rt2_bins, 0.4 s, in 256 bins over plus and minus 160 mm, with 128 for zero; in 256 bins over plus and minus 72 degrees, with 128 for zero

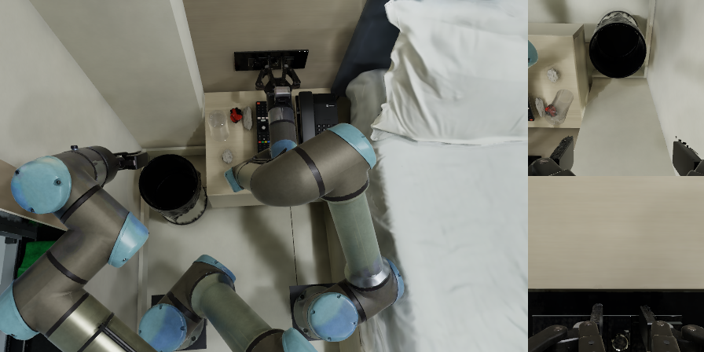R 739 -121 210, 100 0 0, 0 -100 0, 35. L 375 265 414, 46 -2 -89, 1 100 -2, 88. Camera 80 -6 1194, 29 -5 -96, -6 -100 4

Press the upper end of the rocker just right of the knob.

0 114 128 137 129 135 128 1 128 128 128 128 128 128 0
